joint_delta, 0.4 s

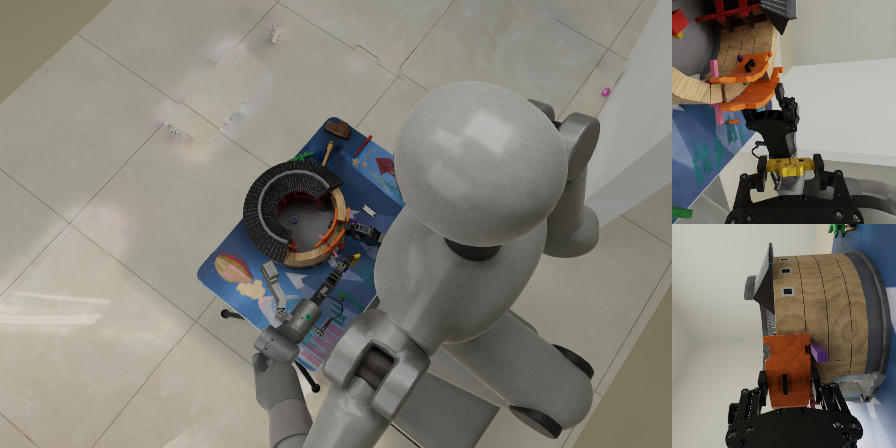R joints -25 3 -28 -53 94 -12 62, 241 -50 108, 95 33 0, 0 0 -100, 45. L joints 7 45 45 -88 -78 36 -38, 186 41 168, 5 -96 -29, -6 -29 95, 49. Camera 14 285 1431, 19 -23 -95, -78 -63 0

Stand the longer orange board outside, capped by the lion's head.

R522508466525537487512455 L500500500500500500500458
